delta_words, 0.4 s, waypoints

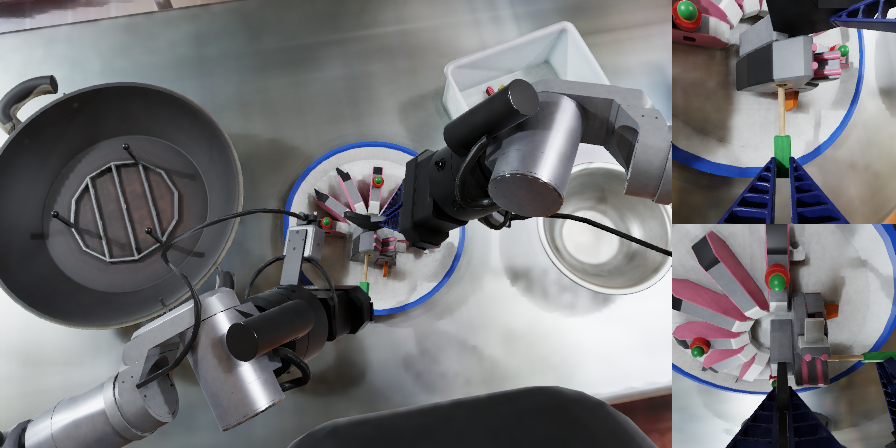R 69 732 242, -37 93 4, -11 0 -99, 8. L 32 771 145, 49 78 39, 86 -49 -10, 12. Camera 838, 0 95 31, 100 0 0

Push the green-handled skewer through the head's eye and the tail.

R tipaway 0 close 8 L right 2 away 8 tipaway 0 close 12
